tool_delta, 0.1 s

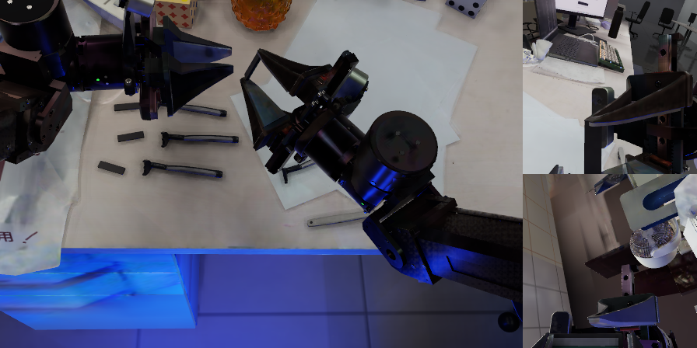R 19 473 360, -69 -8 72, -39 88 -28, 37. L -20 465 367, 99 3 12, 12 -24 -96, 29. Camera 697, 4 89 44, 100 -5 0

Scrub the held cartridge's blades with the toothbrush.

R528484481496492478463 L482504493501492503501
